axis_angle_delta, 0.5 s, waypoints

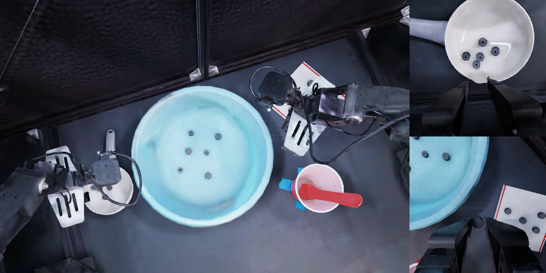R 227 -120 118, 17 15 -97, 68 -73 0, 15. L 239 348 65, 0 0 -100, -100 1 0, 23. Camera 132 98 751, 19 -6 -98, -31 -95 0

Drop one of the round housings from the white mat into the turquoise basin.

right position: -0.5 6.1 1.6; rotation: 0.19 -0.11 0.98 4.4; gripper: 0.0
left position: 0.0 0.0 0.0; rotation: 0.03 -0.34 -0.94 0.1; gripper: 2.2
